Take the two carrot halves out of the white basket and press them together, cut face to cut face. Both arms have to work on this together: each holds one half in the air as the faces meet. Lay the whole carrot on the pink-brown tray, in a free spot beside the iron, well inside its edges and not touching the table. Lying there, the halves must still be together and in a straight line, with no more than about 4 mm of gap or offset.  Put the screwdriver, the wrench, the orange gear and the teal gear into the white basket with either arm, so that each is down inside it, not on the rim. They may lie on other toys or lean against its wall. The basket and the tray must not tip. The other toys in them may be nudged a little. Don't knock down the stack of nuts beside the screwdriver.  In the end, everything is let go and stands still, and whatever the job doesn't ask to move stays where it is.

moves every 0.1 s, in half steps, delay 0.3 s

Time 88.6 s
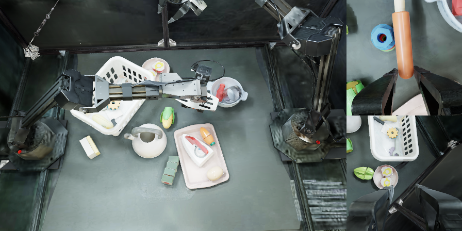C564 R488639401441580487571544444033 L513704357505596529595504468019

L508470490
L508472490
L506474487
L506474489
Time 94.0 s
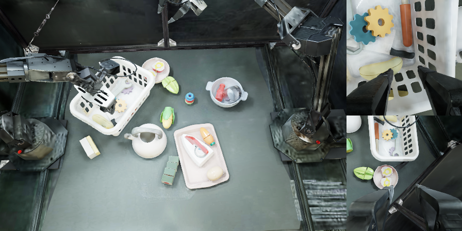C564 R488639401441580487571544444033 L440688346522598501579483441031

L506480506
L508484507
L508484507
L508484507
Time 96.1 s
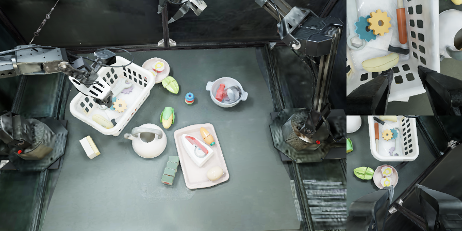C564 R488639401441580487571544444033 L440677347524597502579482441031

done
